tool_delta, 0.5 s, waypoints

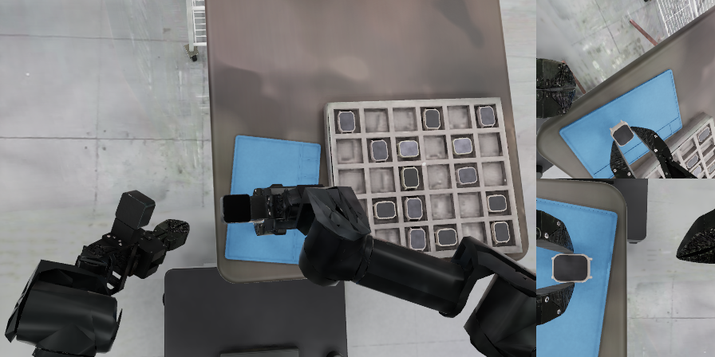R 112 946 42, -21 98 -1, -7 0 100, 39. L -38 927 12, 51 81 29, 78 -30 -54, 0. Camera 843, 14 98 12, 99 -14 0

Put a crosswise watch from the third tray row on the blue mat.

R491499532500500501494 L500500500
